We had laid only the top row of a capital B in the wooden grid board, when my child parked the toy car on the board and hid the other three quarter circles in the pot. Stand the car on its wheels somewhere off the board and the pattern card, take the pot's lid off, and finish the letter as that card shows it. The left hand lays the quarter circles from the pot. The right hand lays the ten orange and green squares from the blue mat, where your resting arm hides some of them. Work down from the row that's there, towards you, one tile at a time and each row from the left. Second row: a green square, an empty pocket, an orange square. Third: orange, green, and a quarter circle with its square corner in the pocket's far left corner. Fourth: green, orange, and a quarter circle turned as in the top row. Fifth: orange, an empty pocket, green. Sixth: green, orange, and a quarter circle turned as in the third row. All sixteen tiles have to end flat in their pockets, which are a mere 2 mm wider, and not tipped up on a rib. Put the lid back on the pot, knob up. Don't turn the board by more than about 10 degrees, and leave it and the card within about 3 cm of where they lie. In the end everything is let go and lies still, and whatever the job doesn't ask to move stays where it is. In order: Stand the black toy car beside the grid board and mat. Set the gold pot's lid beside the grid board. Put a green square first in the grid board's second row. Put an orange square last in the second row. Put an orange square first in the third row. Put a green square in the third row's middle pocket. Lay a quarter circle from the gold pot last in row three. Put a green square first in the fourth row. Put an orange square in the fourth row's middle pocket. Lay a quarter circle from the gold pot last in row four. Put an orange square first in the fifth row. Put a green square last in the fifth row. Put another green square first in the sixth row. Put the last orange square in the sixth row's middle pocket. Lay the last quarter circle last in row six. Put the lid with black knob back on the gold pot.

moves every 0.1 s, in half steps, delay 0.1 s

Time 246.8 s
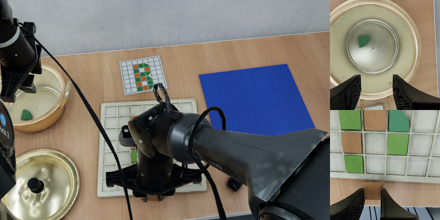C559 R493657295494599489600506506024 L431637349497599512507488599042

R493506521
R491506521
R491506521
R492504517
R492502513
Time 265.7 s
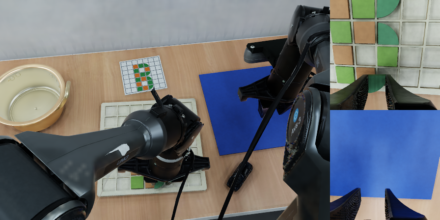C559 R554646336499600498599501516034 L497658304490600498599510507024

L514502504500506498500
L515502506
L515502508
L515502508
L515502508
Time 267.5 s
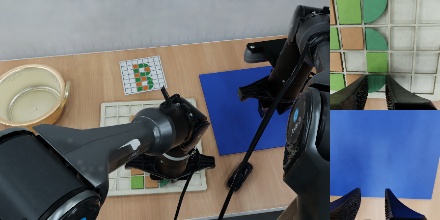C559 R554646336499600498599501516034 L500660306491600498599510504024

hold
hold
L500498500500500498514
L500498500500500498509
hold
hold
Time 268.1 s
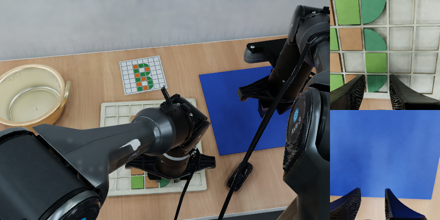C559 R554646336499600498599501516034 L500660306491600499600509504033

hold
hold
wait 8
L502492502504500498500
L505482505506500497500
L503466504506498497500
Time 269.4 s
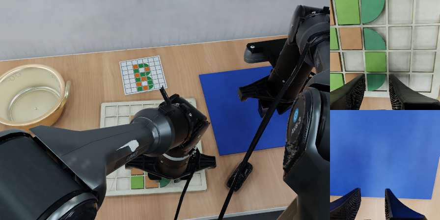C559 R554646336499600498599501516034 L501659306492600499600508504033

L502454504
L478440499504492500518
L452430496506486501518
L428446493508482503509
L414470494506482503500
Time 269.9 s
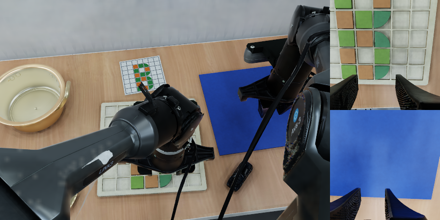C559 R554646336499600498599501516034 L497647306496600505600504509050

L412488491503484504500
L410494491503486504500
L410496493505486505500
L414496496505488505500
L414498496507488505500
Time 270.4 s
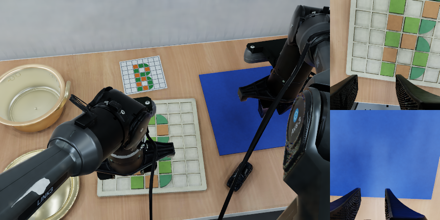C559 R554646336499600498599501516034 L480646304494600507598504521050

L414498498508490503500
L417500500508490503500
L417500500508490503500
L415498500508490503500
L418498498508490501500
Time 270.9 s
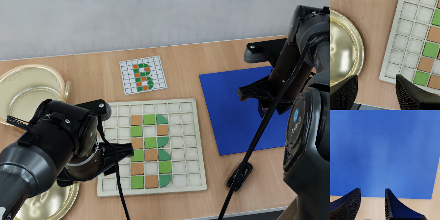C559 R554646336499600498599501516034 L461645302493599511595504532050

L416500498508490501500
L420500498508490501500
L428500499508490501500
L449500502506494501500
L460502501504494500500
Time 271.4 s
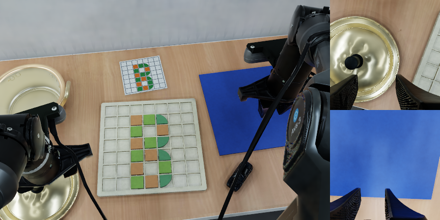C559 R554646336499600498599501516034 L446645301491599515592503539050

L464504502504494498500
L464506500504494498500
L470506500
L476506501
L480506502500498500500
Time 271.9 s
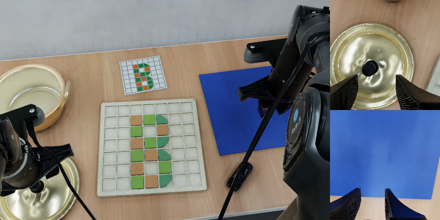C559 R554646336499600498599501516034 L439646301491598518590501543050

L482508502500496500500
L482508502
L482508502500496498500
L486508502
L492506503
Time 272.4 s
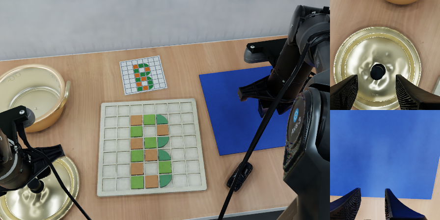C559 R554646336499600498599501516034 L435646301490598518589500545050

L496504503
L496504503
L496504503
L498504504
L498504504
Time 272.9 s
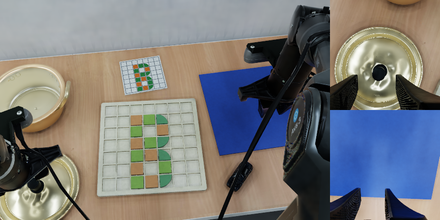C559 R554646336499600498599501516034 L435646300491598518589500545050

L498504504
L498504504
L498504504
L498504504
L498502504
L498500504
hold
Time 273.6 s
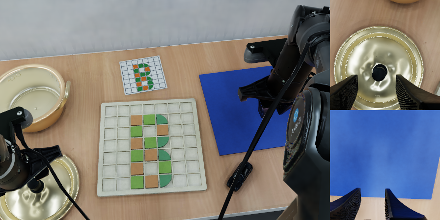C559 R554646336499600498599501516034 L435647300491598517589500545050

L500498504
L500498504
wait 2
L500514502
L500528502
L500528500
L502530496
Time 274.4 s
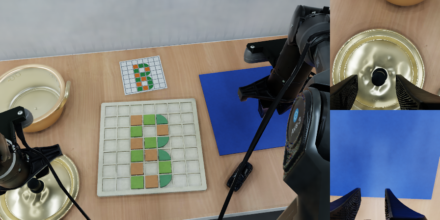C559 R554646336499600498599501516034 L434649302491598519589500545050

L503528494
L503528492
L503526492
L503520492
L503520492
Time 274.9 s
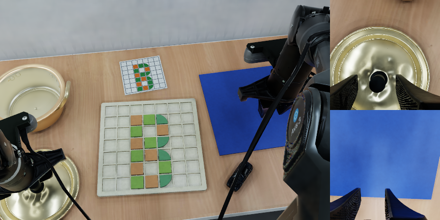C559 R554646336499600498599501516034 L434653302491598519589500545050

L503520492
L503518492
L503514492
L503514490
L503512490
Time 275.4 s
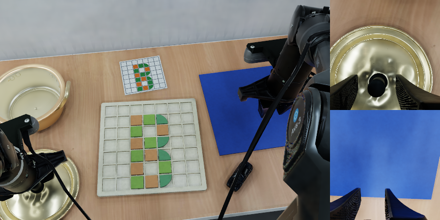C559 R554646336499600498599501516034 L434656302491598519590500545050

L503510490
L503506490
L503506490
L503506490
L503506490
L503506490
L503506490
L503504492
L500502496
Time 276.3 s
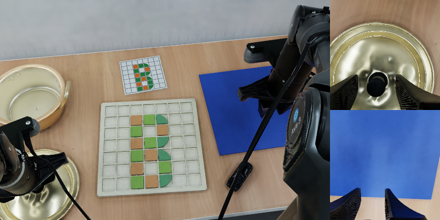C559 R554646336499600498599501516034 L435657302491598518589500545050

hold
hold
L500500498500500500461
L500500498500500500461
L500500498500500500476
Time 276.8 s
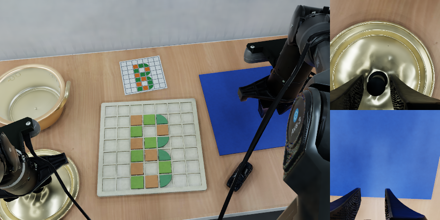C559 R554646336499600498599501516034 L435657301491598518589499545022

L500500498500500500490
L500500498500500500490
L500500498500500500490
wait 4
L498492502504500502490
L497484506507500505490
L498468504502502502490
L497452506498500500490
L498418504
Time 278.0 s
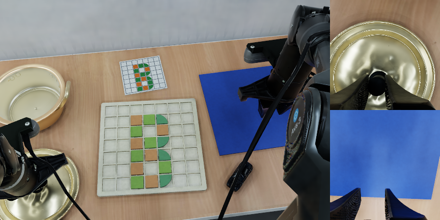C559 R554646336499600498599501516034 L435654301491598518589500545022

L500388504
L499372506
L501370506
L496410534500506500490
L491448559500510500490
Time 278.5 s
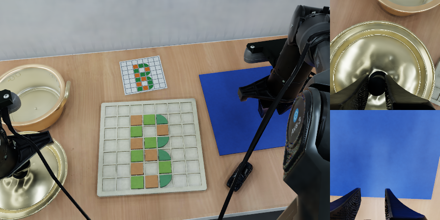C559 R554646336499600498599501516034 L433632303490598518589500546022

L489476575500512498490
L488488583500512498490
L489490587502510500490
L489492587502510500490
L489492591504508500490
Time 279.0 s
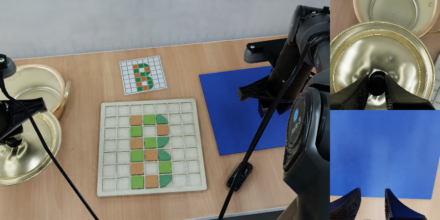C559 R554646336499600498599501516034 L430631318492598516591500541022

L485490595504508500490
L487490591504508500490
L487490591504508500490
L489490589502506500490
L492490584502506500490
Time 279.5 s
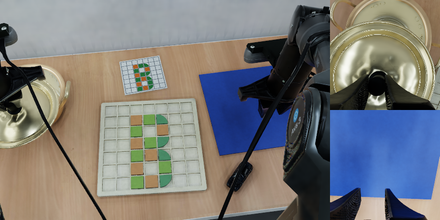C559 R554646336499600498599501516034 L425631335492598518593500538022

L499492556
L501500544
L501506540500504498490
L499508542
L501504538
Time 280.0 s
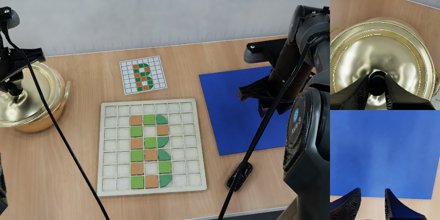C559 R554646336499600498599501516034 L423634345493598517593500537022

L504500533
L507498529502504500490
L507496523
L508500517
L507504513
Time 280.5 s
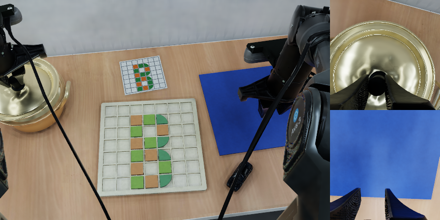C559 R554646336499600498599501516034 L423636348493598517593500536022

L507502513
L507502513
L507504509
L509502509
L509500509
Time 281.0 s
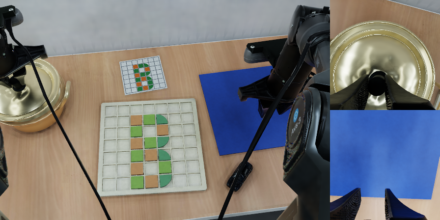C559 R554646336499600498599501516034 L422637349493598517593500536022

L507498509
L507496509
L507496509
L507496509
L507496509
L507496509
L507496507
L505496507
L501496506
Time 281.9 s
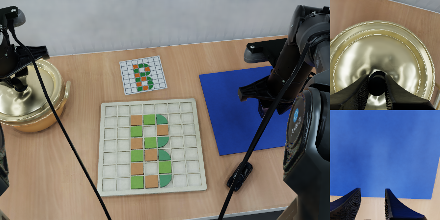C559 R554646336499600498599501516034 L423637349493598517594500535022

L502496504
L502496504
L502496504
L502496504
L502496504
L500496504
L500496504
L500496504
L500496502
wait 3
L500504502
L500510502
L500512500
L500518498
L501524494
L501522494
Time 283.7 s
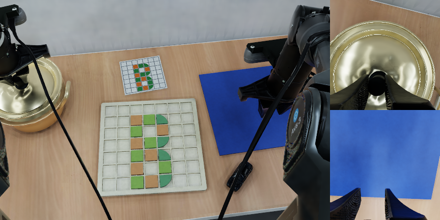C559 R554646336499600498599501516034 L423638351492598520594500535022

L501518494
L501516494
L501514492
L501512492
L501510492
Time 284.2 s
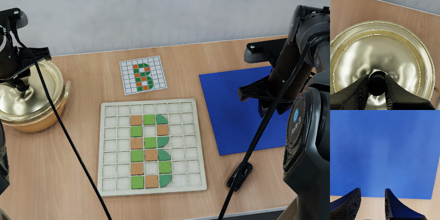C559 R554646336499600498599501516034 L423639351492598519594500535022

L501510494
L501510492
L501510492
L501510494
L501510492
L501510492
L501510494
L501510492
L501510492
L501510494
L501494494
L501480492
L501482492
L501486492
L501492494
L501494494
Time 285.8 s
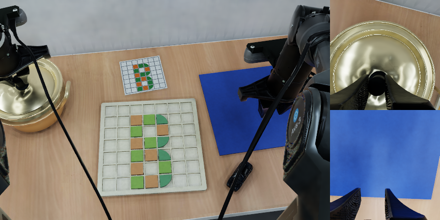C559 R554646336499600498599501516034 L423638351493598519594500535022

L501494494
L501494494
L501494494
L501494494
L503496492
L503496492
L501496494
L501496494
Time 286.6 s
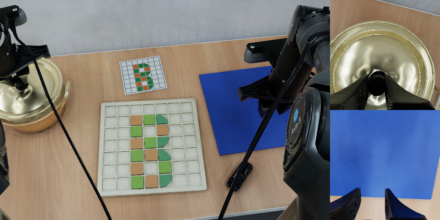C559 R554646336499600498599501516034 L423638350493598518594500535022

L501496494
L501496494
L503498492
L503498490
L503502492
L501508492
L501512494
L500514496
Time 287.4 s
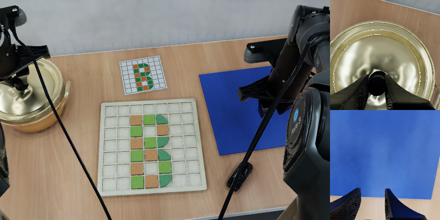C559 R554646336499600498599501516034 L424638349493598518594500535022

L500514498
L500514500
L500514500
L498516500
L498512500
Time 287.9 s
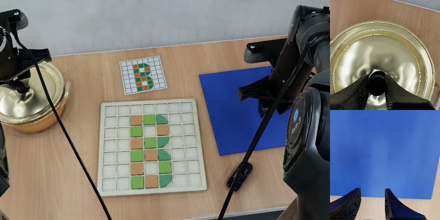C559 R554646336499600498599501516034 L424639349493598518594500535022

L498510500
L498508500
L498508500
L498508500
L500508500
L500508500
L500508500
L500508500
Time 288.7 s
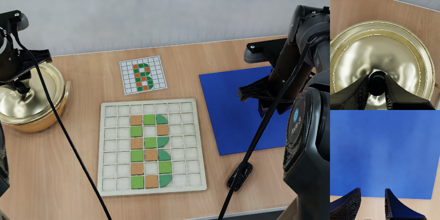C559 R554646336499600498599501516034 L424640349493598518594500535022

L500508500
L500508500
L500508498
L500506498
L500504500
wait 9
L498500500500500500523
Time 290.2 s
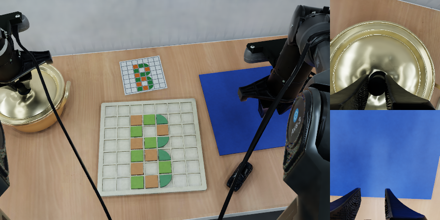C559 R554646336499600498599501516034 L424640349493598518594500535022

L498500500500500500523
L500500500500500500515
hold
hold
hold
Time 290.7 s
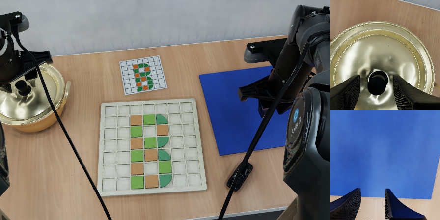C559 R554646336499600498599501516034 L424640349493598518594500535044

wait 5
L498490500502500500500
L498480500506500501500
L500454500504500500500
L500428500502500500500
L504418480
L513420461502502500500
L512446465
L507472479
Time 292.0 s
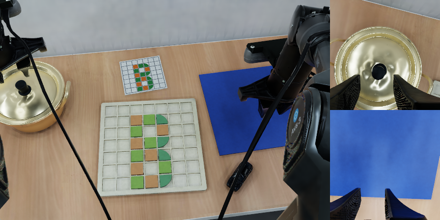C559 R554646336499600498599501516034 L425627347492597521594500535044

L504492486
L503498488
L501498488
L501496488
L503496490
L501496490
L501496490
L501496490
L501496490
L501496490
L501496492
L501496494
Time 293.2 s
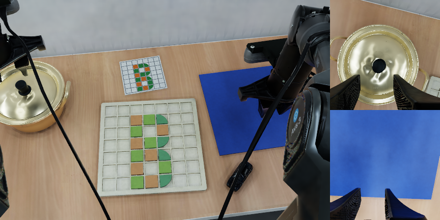C559 R554646336499600498599501516034 L425626346493598521594500534044

L500498496
hold
hold
hold
hold
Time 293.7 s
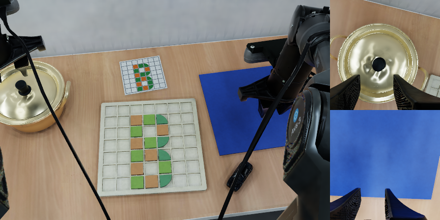C559 R554646336499600498599501516034 L425626346493598520594500534044

hold
hold
hold
hold
hold
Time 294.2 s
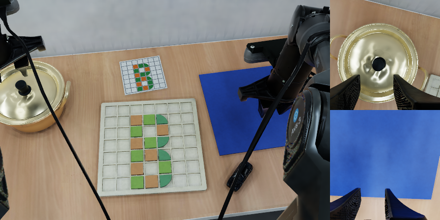C559 R554646336499600498599501516034 L425626345493598520594500534044

hold
hold
hold
hold
hold
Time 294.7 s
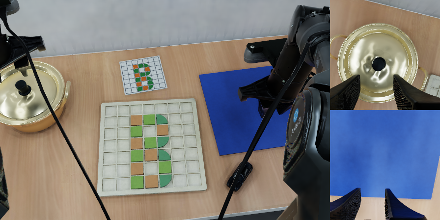C559 R554646336499600498599501516034 L425626345493598520594500534044

done
